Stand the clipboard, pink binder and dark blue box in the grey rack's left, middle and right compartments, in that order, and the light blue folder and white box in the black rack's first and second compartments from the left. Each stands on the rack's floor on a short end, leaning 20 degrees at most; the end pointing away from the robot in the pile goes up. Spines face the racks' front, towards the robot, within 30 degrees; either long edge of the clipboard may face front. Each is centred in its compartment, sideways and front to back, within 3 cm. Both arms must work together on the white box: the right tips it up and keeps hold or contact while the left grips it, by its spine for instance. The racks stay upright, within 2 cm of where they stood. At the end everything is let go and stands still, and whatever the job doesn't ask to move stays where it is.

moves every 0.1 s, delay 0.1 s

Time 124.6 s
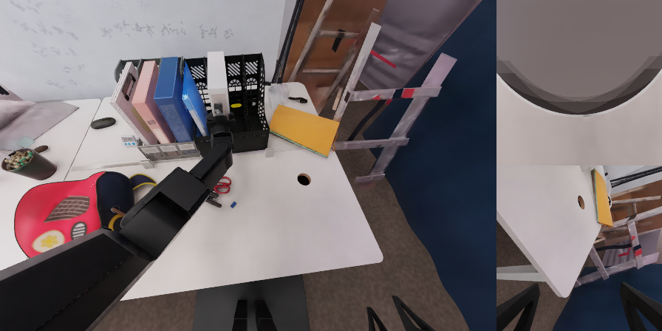C559 R582627232497542591533415540079e631555196 L473612385487502599599501513052e442590275

L500512496
L501510496
L501510496
L501510496
L501510496
L501510496
L501508497
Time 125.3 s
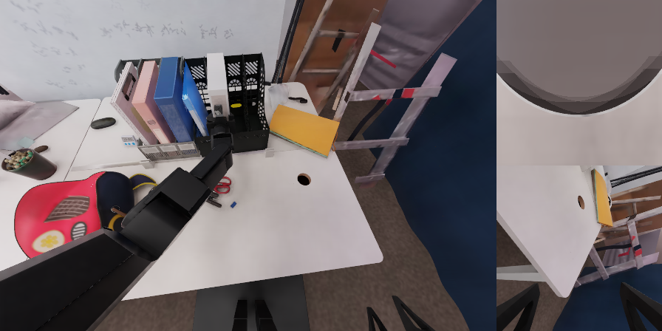C559 R582627232497542591533415540079e631555196 L473613385487502599599501513052e443590275

L501506498
L501506498
L500506498
L500505498
L500505498
L500505498
L500505498
L500505498
L499504498
L499504499
L499502500
L498502500
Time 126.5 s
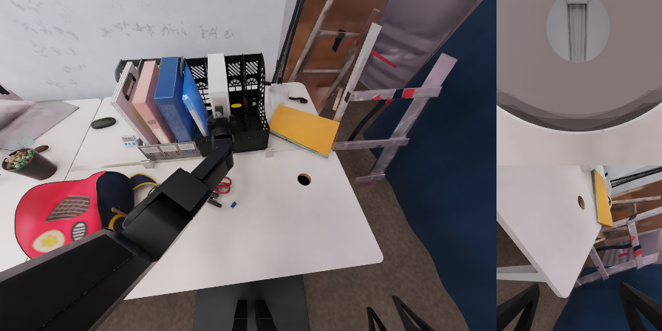C559 R582627232497542591533415540079e631555196 L474614384487503599599501513052e443590275

L498501500
hold
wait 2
L499500500501499500516
L498500500501499500516
L500499500500500500514
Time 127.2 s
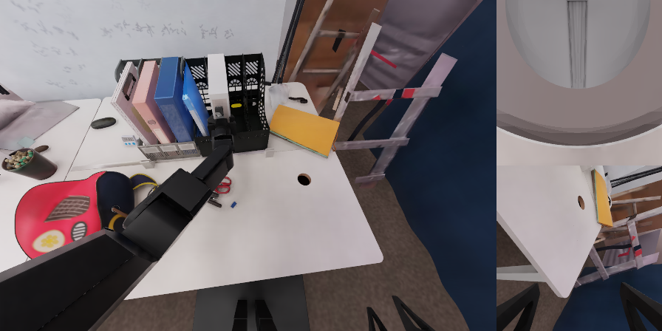C559 R582627232497542591533415540079e631555196 L473616384486504599599501514065e444590275

L502491502
L501487504503500500500
L501488504503500500500
L501491503
L501494502
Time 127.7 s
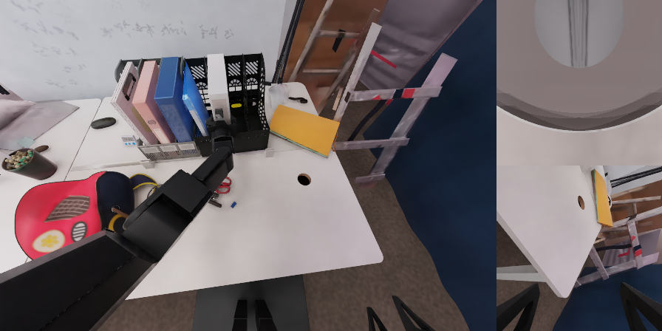C559 R582627232497542591533415540079e631555196 L473617383486505599599501514066e444591274

L501496502
L502496487
L504495472
L507497469
L503505465
